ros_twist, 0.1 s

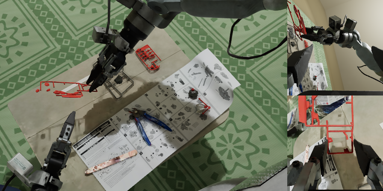R 520 59 101, -16 83 -54, 84 -18 -52, 38. L 400 152 220, 70 -71 -2, -22 -25 94, 85. Camera 52 183 950, 39 -23 -89, -51 -86 0

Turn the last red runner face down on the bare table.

right_twist: {linear: {x: 0.043, y: -0.004, z: -0.053}, angular: {x: -0.39, y: -0.43, z: 0.33}}
right_gripper: {position: 0.000}
left_twist: {linear: {x: 0.004, y: 0.006, z: -0.031}, angular: {x: 0.12, y: -0.04, z: -0.12}}
left_gripper: {position: 0.084}
